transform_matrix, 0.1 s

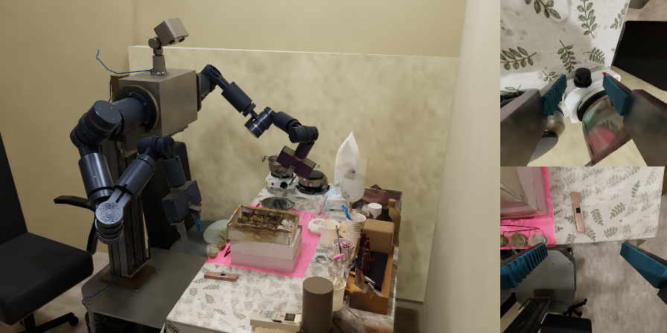R 301 -358 153, 25 1 -97, 1 -100 -1, 92. L 393 400 74, -44 29 -85, -89 -4 44, 47. Camera 959 -1611 900, -32 88 -34, 94 35 0
right matrix: 0.968 0.006 0.251 0.301 0.004 -1.000 0.008 -0.358 0.251 -0.006 -0.968 0.153; gripper: 0.092
left matrix: -0.099 -0.895 -0.435 0.393 -0.956 -0.036 0.290 0.400 -0.275 0.445 -0.852 0.074; gripper: 0.047

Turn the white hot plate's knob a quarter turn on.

right matrix: 0.968 0.005 0.251 0.301 0.004 -1.000 0.007 -0.358 0.251 -0.006 -0.968 0.153
left matrix: -0.111 -0.889 -0.445 0.393 -0.956 -0.027 0.292 0.402 -0.272 0.458 -0.847 0.069
